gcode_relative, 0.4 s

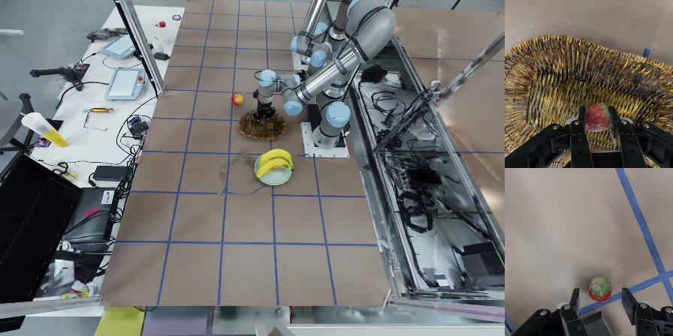R 96 91 35, 1 0 -100, -42 -91 0, 54. L 364 276 45, 0 0 -100, -96 -27 0, 32. Camera 454 1131 1030, -3 -48 -88, -100 -1 4

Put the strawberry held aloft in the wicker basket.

T1 G91 G1 X-0.2 Y0.1 Z-9.2 A0.0 B0.0 C0.0 S14.4
T2 G91 G1 X-0.1 Y0.0 Z-8.7 A0.0 B-0.1 C0.0 S58.0
